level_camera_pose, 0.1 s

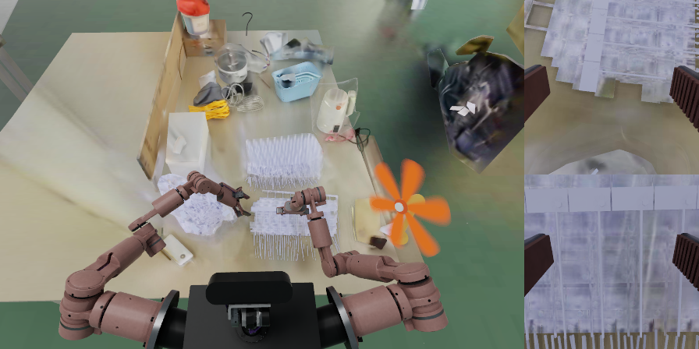R 135 1217 618, 1 95 30, 100 0 -4, 81. L -62 1181 636, 61 79 5, 9 0 -100, 81. Camera 1267, 0 82 57, 100 0 0
R534804404501595530600500496081 L485795409561579505509500400081

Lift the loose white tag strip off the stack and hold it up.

R534805404501595530600500496081 L484795409561579505508500400081
